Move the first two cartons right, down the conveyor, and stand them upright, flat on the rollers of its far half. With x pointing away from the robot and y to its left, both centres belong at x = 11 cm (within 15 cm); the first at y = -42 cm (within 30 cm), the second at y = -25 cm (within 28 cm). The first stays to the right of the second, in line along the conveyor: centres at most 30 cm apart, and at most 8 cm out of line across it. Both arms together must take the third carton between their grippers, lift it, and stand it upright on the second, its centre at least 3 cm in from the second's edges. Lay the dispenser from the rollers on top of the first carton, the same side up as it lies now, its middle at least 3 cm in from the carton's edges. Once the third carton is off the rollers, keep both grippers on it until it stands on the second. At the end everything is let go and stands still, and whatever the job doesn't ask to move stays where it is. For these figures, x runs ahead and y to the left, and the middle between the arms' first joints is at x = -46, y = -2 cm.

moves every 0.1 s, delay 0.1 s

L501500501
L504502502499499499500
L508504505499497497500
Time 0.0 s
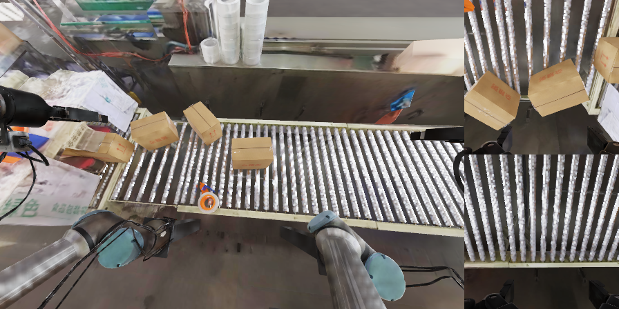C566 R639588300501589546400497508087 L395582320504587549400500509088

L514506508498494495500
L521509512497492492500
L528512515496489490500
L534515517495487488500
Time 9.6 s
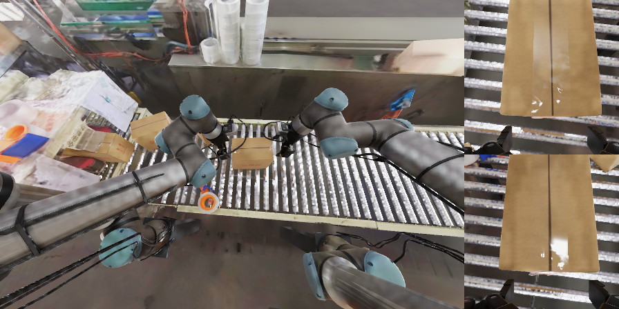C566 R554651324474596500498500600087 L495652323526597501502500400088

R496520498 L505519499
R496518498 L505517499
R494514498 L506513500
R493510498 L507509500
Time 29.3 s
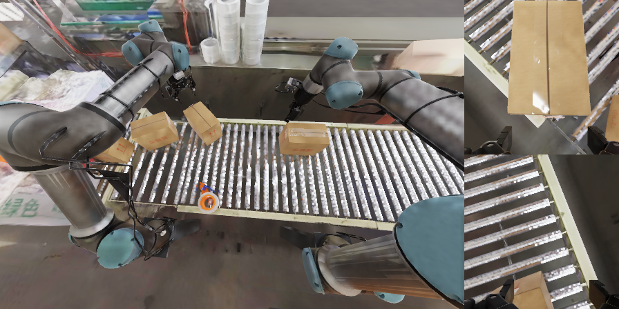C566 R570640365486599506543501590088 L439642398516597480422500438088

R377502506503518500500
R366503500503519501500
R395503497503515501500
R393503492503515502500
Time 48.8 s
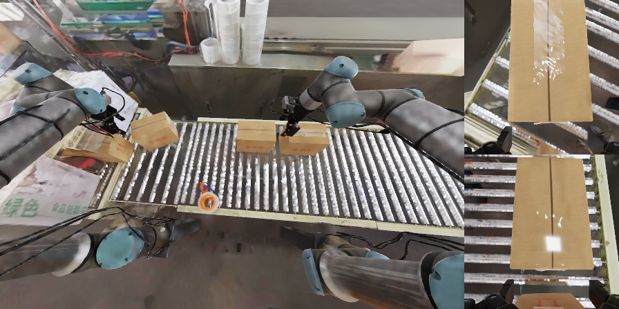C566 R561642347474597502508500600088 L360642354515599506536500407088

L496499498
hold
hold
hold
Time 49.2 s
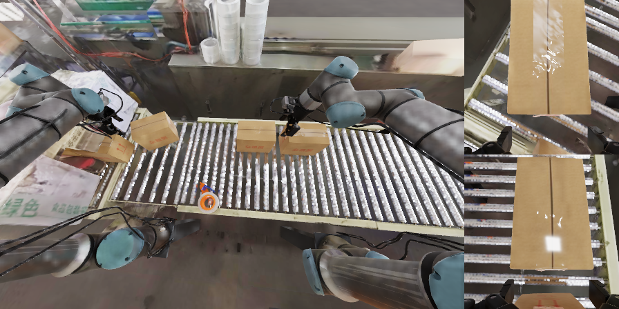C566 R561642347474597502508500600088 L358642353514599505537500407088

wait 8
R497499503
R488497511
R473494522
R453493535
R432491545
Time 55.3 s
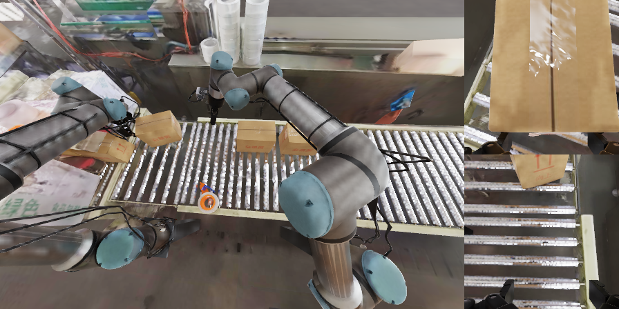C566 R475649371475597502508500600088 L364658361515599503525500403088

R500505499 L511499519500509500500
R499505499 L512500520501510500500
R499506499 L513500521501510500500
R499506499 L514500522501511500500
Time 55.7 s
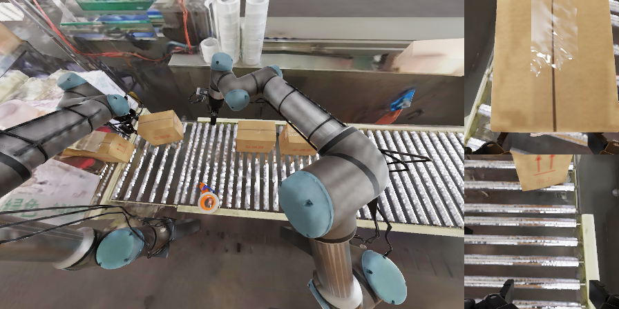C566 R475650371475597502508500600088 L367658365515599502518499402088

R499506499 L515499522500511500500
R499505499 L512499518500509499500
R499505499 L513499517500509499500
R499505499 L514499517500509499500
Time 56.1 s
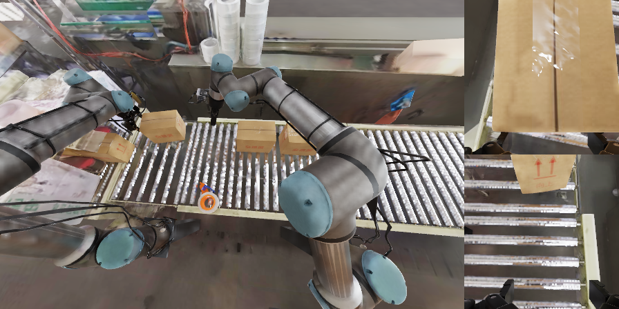C566 R475651371475597502508500600088 L370658371516599501508500400088

R499505499 L516499518500510500500
R499506499 L517499519500510500500
R499506499 L517499519500511500500
R500506499 L517499520500511500500
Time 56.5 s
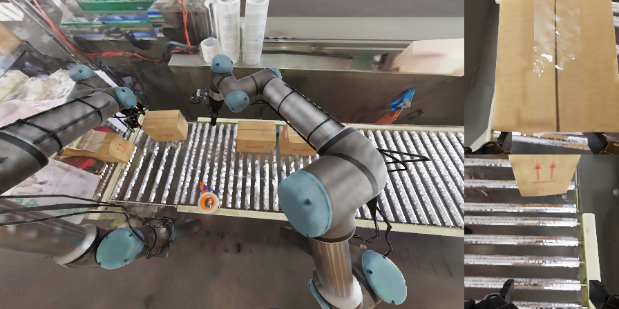C566 R475652371475597502508500600087 L373658374516599500501499400088

R500505499 L514499516500509500500
R500505499 L516499511500506500500
R500505499 L519499507501504500500
R499505499 L522500504
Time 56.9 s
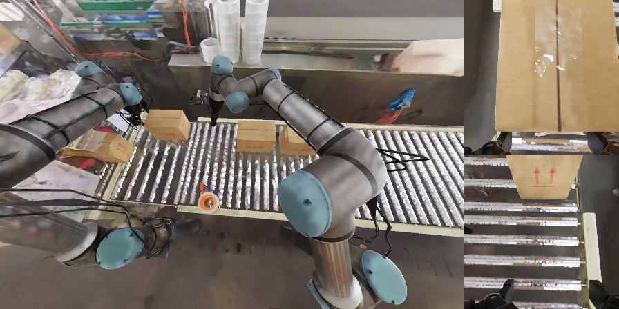C566 R475653371475597502508500600087 L376658378516599498494499400088

R499505499 L524500502
R499505499 L526499501
R499505499 L526498500
R499505499 L526498500500501500500
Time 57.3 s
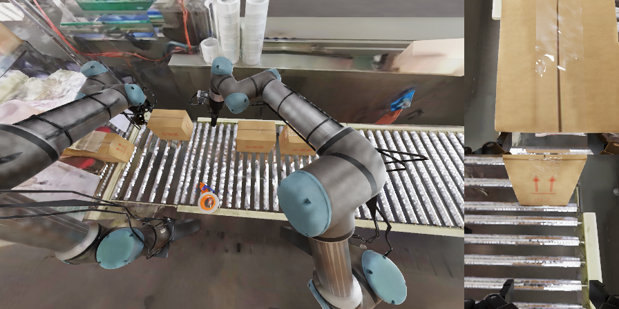C566 R475654371475597502508500600087 L382659378516599498493500400088

R499505499 L526498500
R500504499 L521498500
R500504499 L521498500
R500504499 L521498500
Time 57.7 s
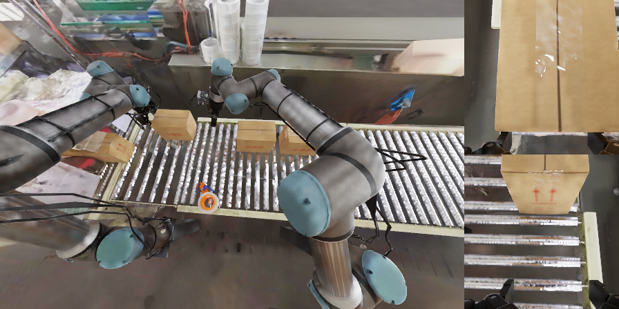C566 R475654371475597502508500600087 L387659378515599498492499400088

R499505499 L523498500
R499505499 L525498499
R499505499 L526498499
R499504499 L526498499
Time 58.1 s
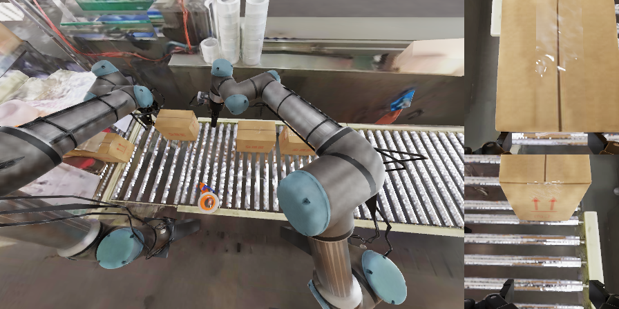C566 R475655371475597502508500600087 L392659378515599498492499400088

R500504500 L526498499
R500503500 L526498499
R500502500 L521498499
R500502500 L521498499
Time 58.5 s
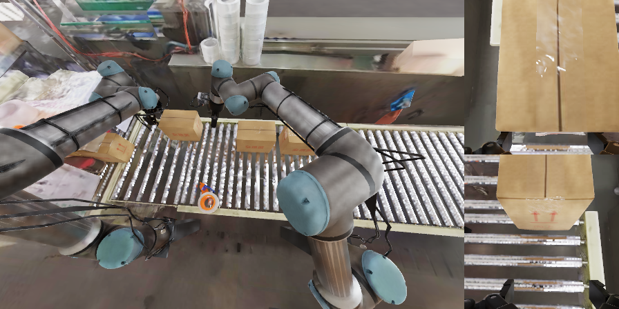C566 R475656371475597502508500600087 L398658377515599498492499400088

R500503500 L521498499
R500503500 L523498499
R500503500 L523498499
R500503500 L523498499
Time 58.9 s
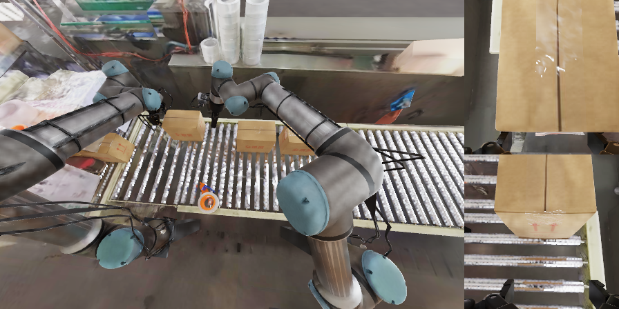C566 R475657371475597502508500600087 L403658377515599498492499400088

R500502500 L521498499
R500502500 L520498500
R500502500 L518498500
L517498500
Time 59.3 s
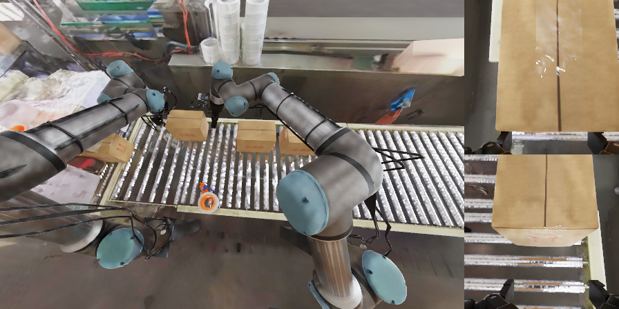C566 R475657371475597502508500600087 L407658376515599498492499400088

R500502500 L515498500
L514498500
L512498500
L510498500
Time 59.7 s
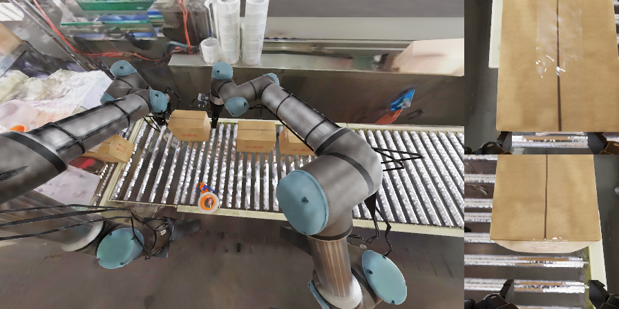C566 R475658371475597502508500600087 L411658376515599498492499400088

L509498500
L509498500
L509498500
L508498500
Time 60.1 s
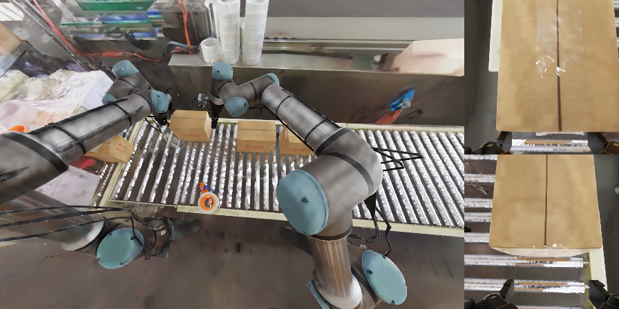C566 R475658371475597502508500600087 L412658376515599498492499400088

L508498500
L507498500
L507499500
L507499500
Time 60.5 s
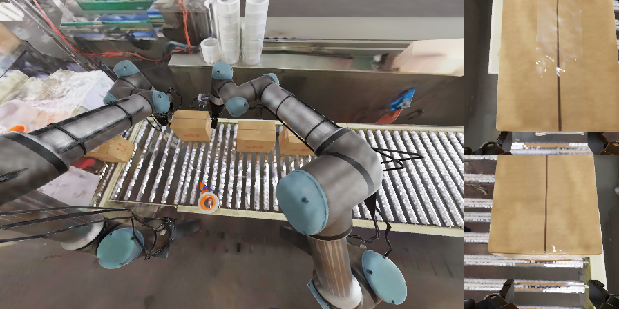C566 R475658371475597502508500600087 L414658376515599498492499400088

L506499500
L506498500
L506498500
L506498500
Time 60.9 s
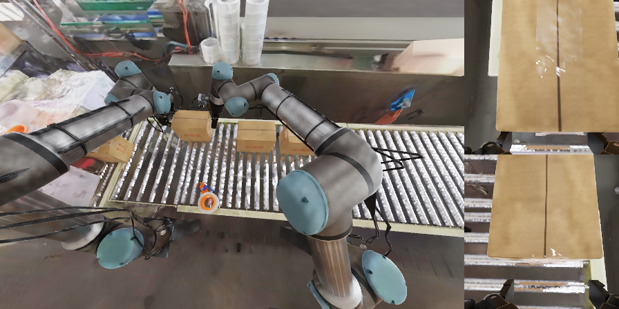C566 R475658371475597502508500600087 L415659376515599498492499400088

L506498500
L506498501
L506498501
L506498501
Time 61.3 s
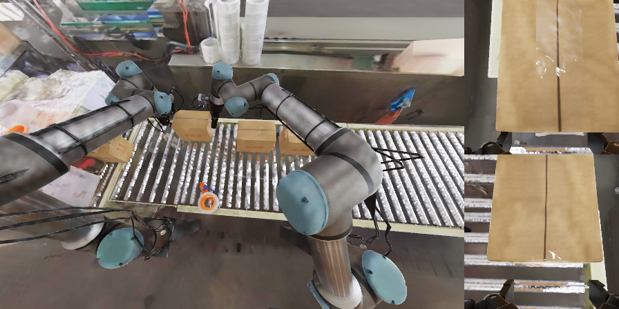C566 R475658371475597502508500600087 L416658376515599498492499400088

L505498501
L504498501
L503498501
L503498501
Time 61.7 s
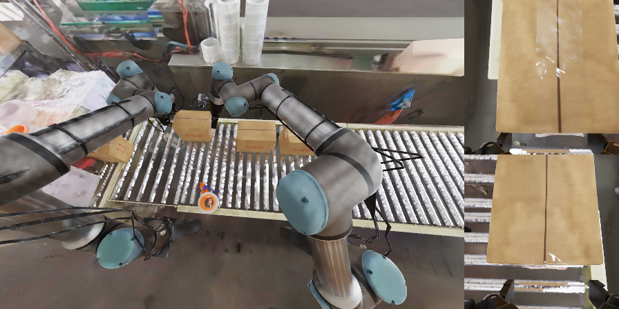C566 R475658371475597502508500600087 L417658376515599498492499400088

L502498501
L502498501
L502498501
L502498501
L502498501
L502498501
L502498501
L502498501
L502498501
R495500498 L501499499
R490501496 L499499497
R487501495 L498499495
R485501494 L497500494
R485501495500500501500 L500499495
R486500496 L503499497
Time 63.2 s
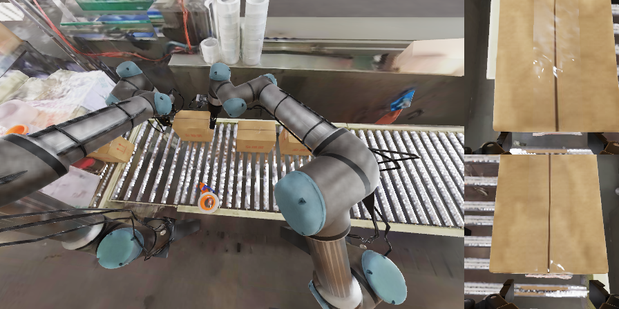C566 R472658370475597502508500600087 L416659374515599498492499400088

R487498497 L506497499501501499500
R488496498501500502500 L508496500
R488495497 L508496500
R489489497 L508490501
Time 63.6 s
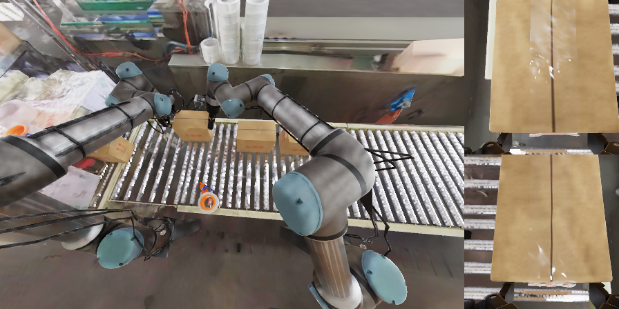C566 R470658370475597502508501600088 L417659374515599498492499400088

R490483497 L508484501
R490477498 L508479501
R491475498 L508477502
R491477498 L508481502
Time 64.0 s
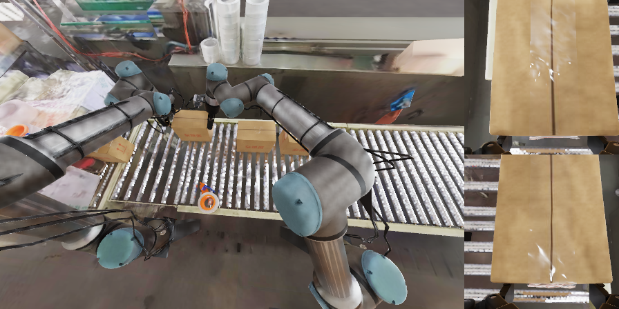C566 R470656370475597502509501600088 L417656374515599498492499400088

R491481498501499502500 L508485502
R491486498501499502500 L508489501
R491488498501499502500 L508492501
R491490498501499502500 L508493501
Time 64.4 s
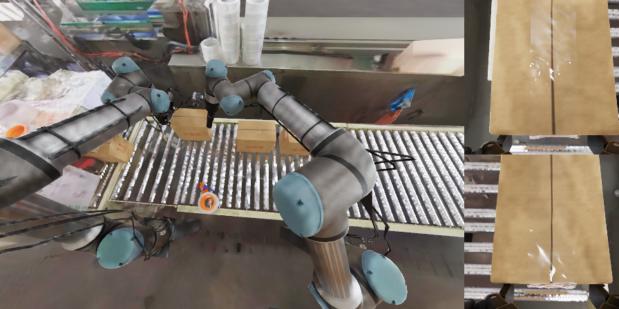C566 R470654370475597502509501600088 L417654374515599498491499400088

R491491498 L508494501
R491491498 L508494501
R492492498 L508495502
R492493498 L508495502
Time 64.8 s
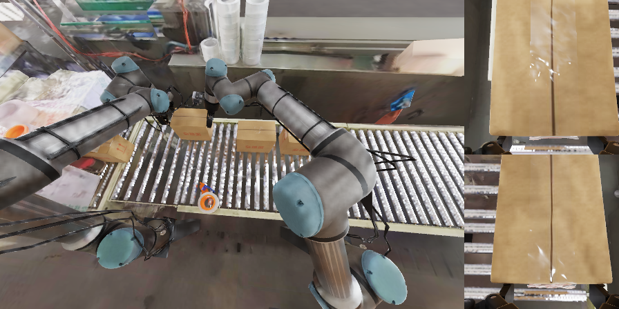C566 R469654370475597502508501600088 L417654374515599498491499400088

R492493498 L508495502
R492493498 L508495502
R492493498 L508495501
R492493498 L508495501
R492493498 L508495501
R492493498 L508495501
R492493498 L508495501
R492493498 L508495501
R495488496 L512491499
R499484494 L515487497
R503480491 L519483494
R506478489 L522480492501500498500
R508477489 L524479491
R509477489 L525478491
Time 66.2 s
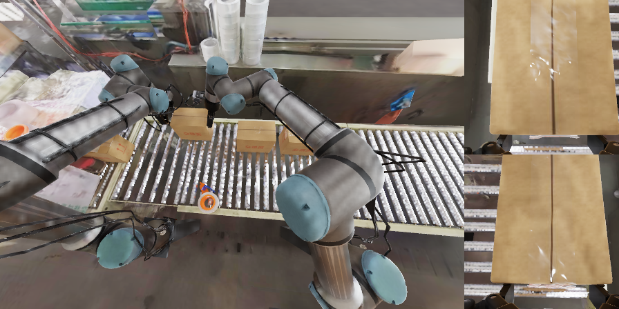C566 R471651368474597502508500600088 L418651372515599498491499400088

R509477488 L525477491
R509477488 L524477490
R506481490 L521481492
R506480490 L521481492
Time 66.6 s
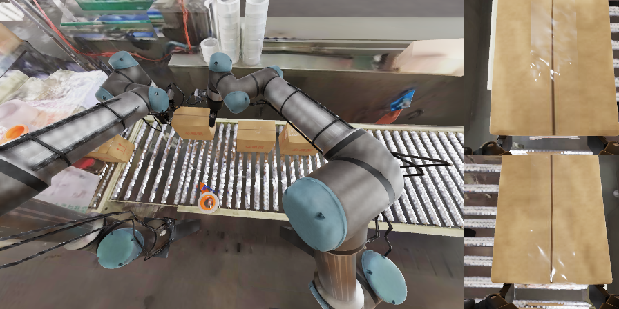C566 R474647366474597502508500600088 L422647370516599498492500400088

R506480490 L521481492
R507479489 L522480492
R508478488 L523479491
R509478488 L525478491
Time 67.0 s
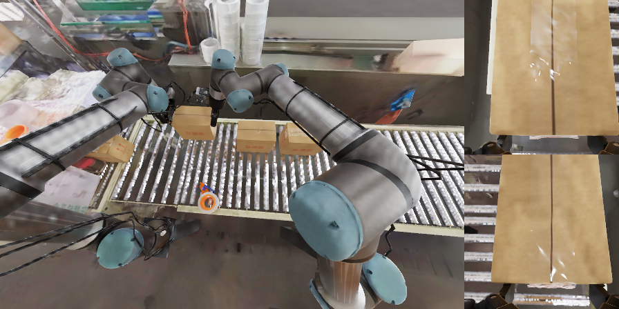C566 R477643364474597502508500600088 L424644368516599498492500400088

R510477488 L525477491
R509477488 L524477491
R509477488 L524476491
R507481490 L522480493
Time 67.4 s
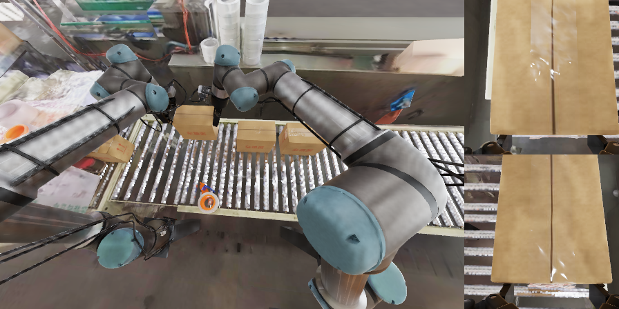C566 R481639361474597502508500600088 L428640365516599498492499400088

R507481490 L522480493
R507481490 L521480493
R507480489 L522479492
R509478489 L524477491
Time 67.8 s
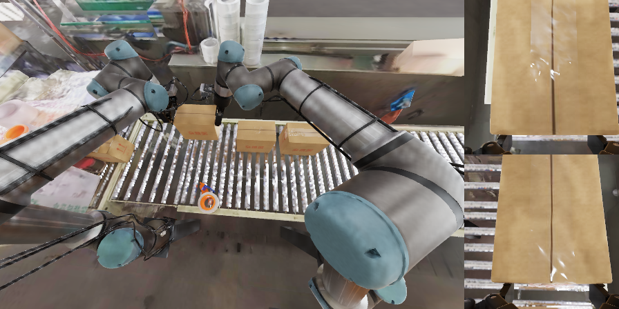C566 R484635359474597502508500600088 L431636363516599498492499400088

R510478489 L524476491
R509478488 L524476491
R509478488 L524476490
R510478488 L525476490
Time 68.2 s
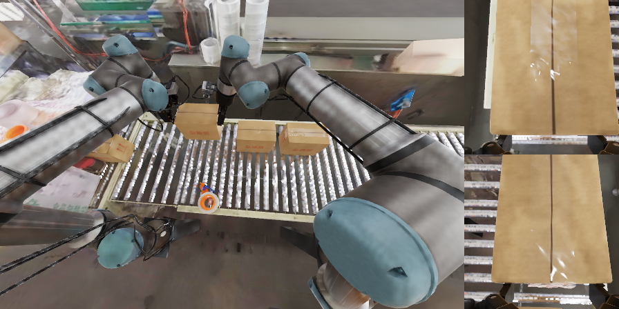C566 R487632357474597502508500600088 L434633362516599498492499400088

R507481490 L522480492
R507482490 L522481493
R508482491 L523481493
R509481490 L525480492
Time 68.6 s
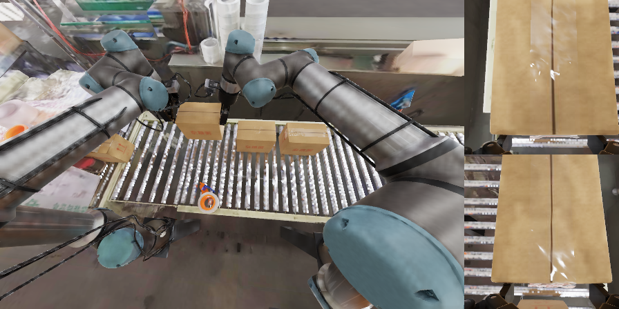C566 R490628355474597502508500600088 L437629359516599498492499400088

R511481490 L526479492
R512480489 L526478491
R512480489 L527478491
R513480489 L528478491
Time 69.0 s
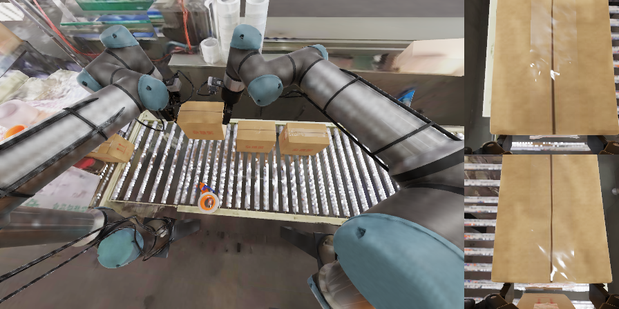C566 R494625353474597502508500600088 L441626357516599498492499400088

R513480489 L527478491
R508484491 L523481493
R509485492 L524483494
R512487493 L526484495
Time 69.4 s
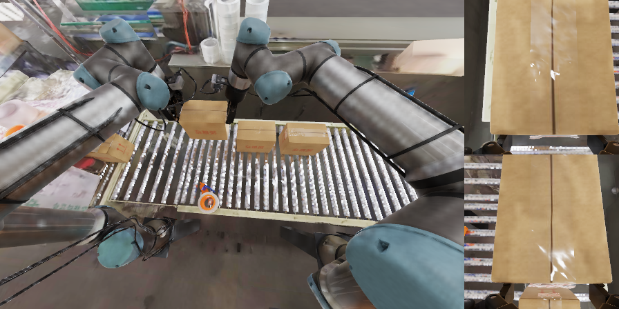C566 R498621351474597502508500600088 L445622355516599498492499400088

R514487494 L528484495
R516487493 L530484495
R517487493 L532484494
R518486493 L532484494
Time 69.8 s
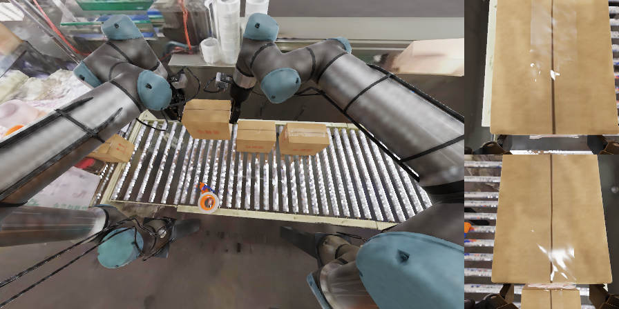C566 R502619350474597502508500600088 L449620354515599498492499400088

R517486493 L532484494
R517486493 L532484494
R513489494 L527486496
R513491496 L528488497
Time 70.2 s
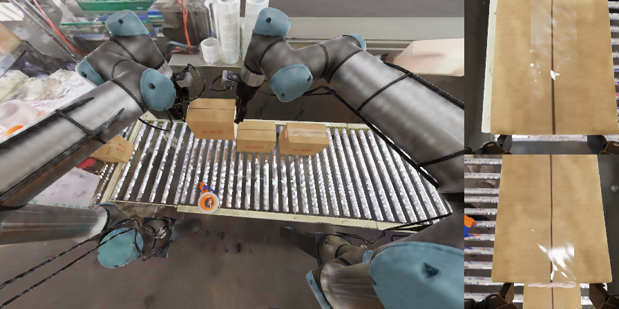C566 R507617349474597502508500600088 L454618353515599498492500400088

R514493496 L528490498
R516493497 L530492498
R518494497 L532492498
R519494497 L533493498
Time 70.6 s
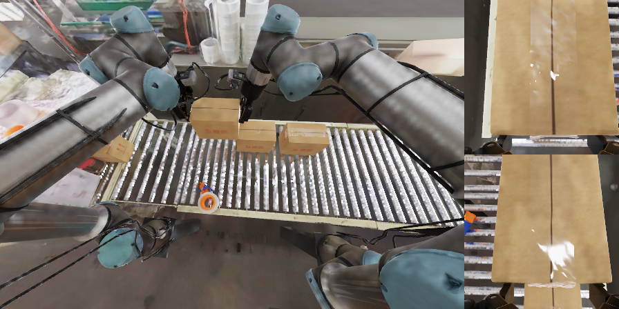C566 R512616348474597502508500600088 L460616352516599499492500400088

R519494497 L534493498
R520494497 L534493499
R520494498 L534493499
R514494498 L528493499
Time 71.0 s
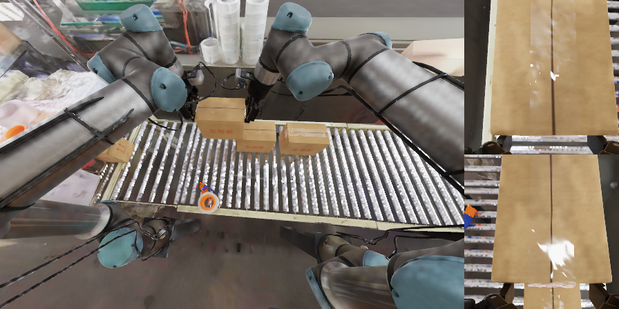C566 R517615348474597502508500600088 L465616352516599499492500400088

R514495498 L528494499
R514495498 L529494499
R516496498 L531495499
R518496499 L532495499
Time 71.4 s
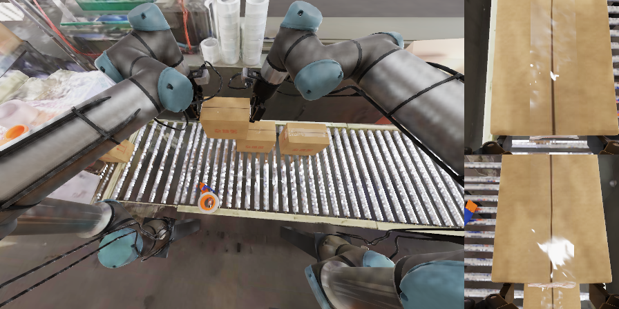C566 R522615348474597502508500600087 L470616352516599498492500400088

R519496499 L534495499
R520496499 L534495499
R520496499 L534494500
R521496499 L534494500
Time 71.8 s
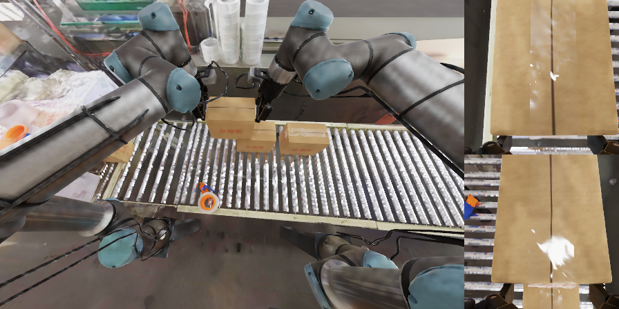C566 R528615348474597502508500600087 L475616352515599498492500400088

R515496499 L529494500
R515497499 L528495500
R515497499 L528495499
R516497499 L530495499
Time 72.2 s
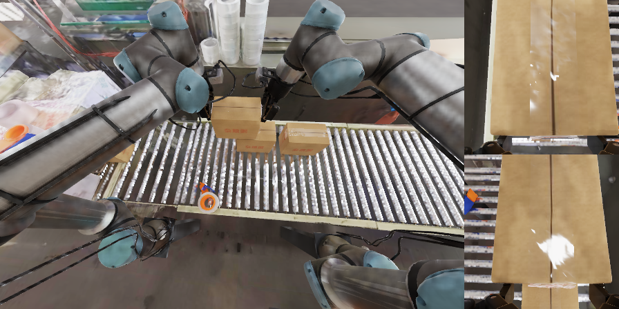C566 R533615348474597502508500600087 L481615352515599498492500400088

R518497499 L532495499
R519496499 L534494499
R520497499 L534495499
R520497499 L533495499
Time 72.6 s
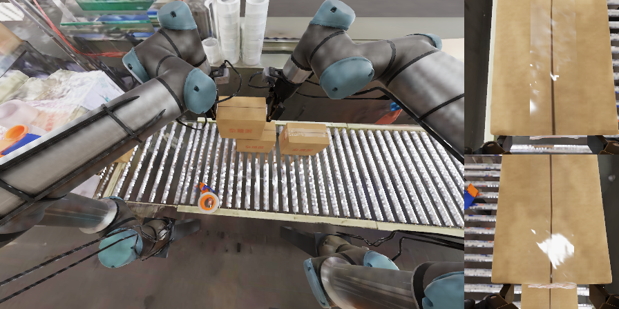C566 R539615348474597502508500600087 L486615352515599499492500400088

R520497499 L533495499
R515497499 L528495499
R515497499 L528495499
R515498499 L528496499
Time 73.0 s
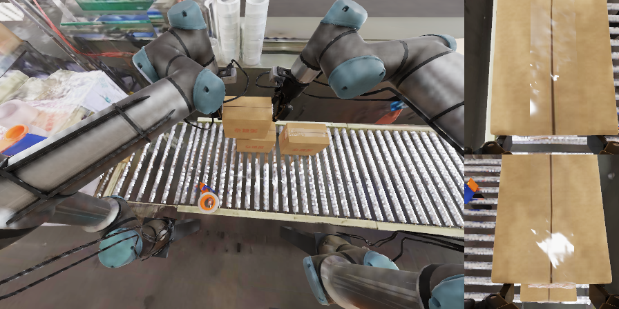C566 R545615348474597502508500600087 L492615352515599499492500400088

R516499499 L530497499
R518499499 L531498499
R519500499 L533498499
R519500499 L533498499
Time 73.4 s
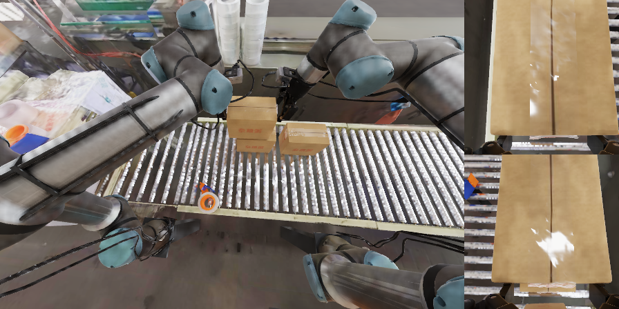C566 R549615348474597502508500600087 L497616352515599499492500400088

R520500500 L534498499
R517499500 L530497499
R513502500 L527500499
R509505499 L523503499
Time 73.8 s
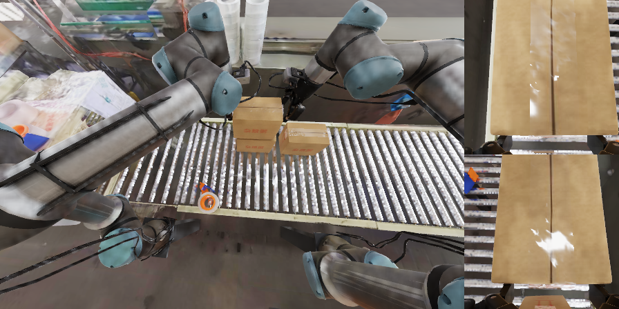C566 R556616348474597502508500600087 L503617352515599498492500400088

R504506499 L518504499
R501506500 L514504499
R498505500 L511503499
R497504500 L509503499
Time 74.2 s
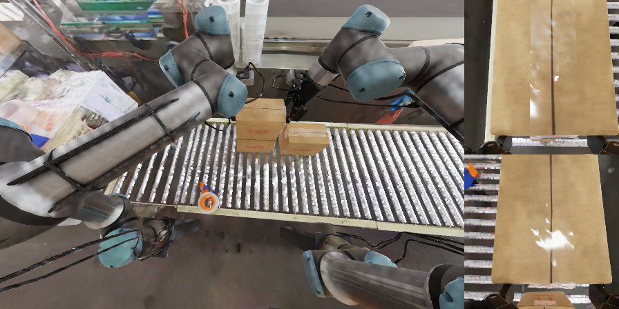C566 R558618348474597502508500600087 L505618352515599499492500400088

R497503500 L507503499
R497503500 L505503499
R501502499500499500500 L501502500500500499500
R505501499 L497501501
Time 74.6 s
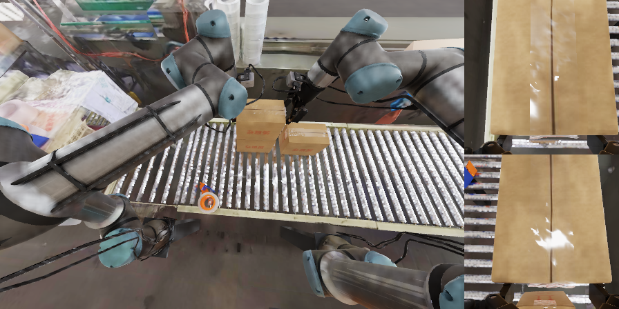C566 R558620348474597502508500600087 L506620352515599499492500400088

R510498499 L492497501
R514495499 L487494501
R514493493 L486493502
R511492487 L486492504
